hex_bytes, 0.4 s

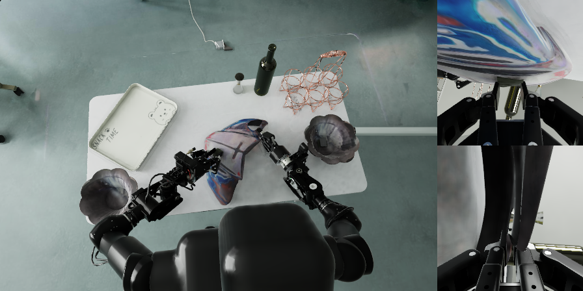R 164 1101 419, -53 20 82, -7 -98 19, 10. L -19 1067 315, 63 44 64, -77 28 57, 33. Camera 1166, -1 95 31, 100 1 0

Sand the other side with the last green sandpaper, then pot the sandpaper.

800800800800800800FFF7F173682280583F88DFFF
